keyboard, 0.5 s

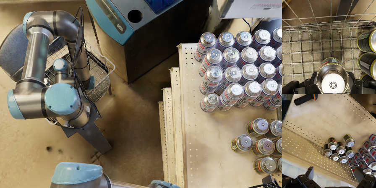R 394 914 -15, 35 89 29, -57 -5 82, 88. L -438 1893 649, 0 100 0, -75 0 -66, 65. Camera 1312, 0 96 29, 100 0 0

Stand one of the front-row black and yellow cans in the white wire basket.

L> f13 w1 x15
